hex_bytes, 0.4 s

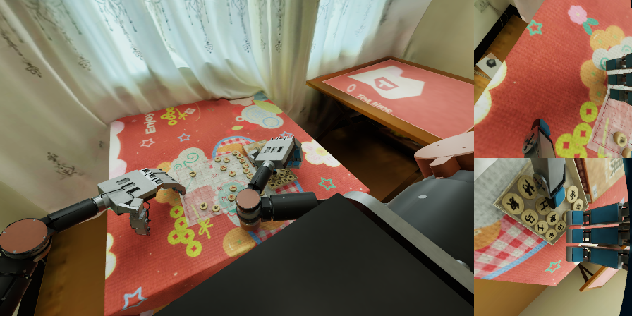R 169 586 515, 39 91 -10, -82 30 -49, 15, tips -98 -70 132, -88 -95 124, -63 -111 121, -37 -126 116. L -279 581 305, -19 97 -15, 10 17 98, 145, tips -104 36 147, -159 208 125, -127 221 126, -95 234 127. Base. Head -32 46. Camera 613, 0 71 70, 100 0 0

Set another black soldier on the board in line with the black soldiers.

7E48397BF740740823D057FD82C8217C47A48487C87A184A7CD7A184D80080080080080080000E800800800800800800800800800800800800800800800800800
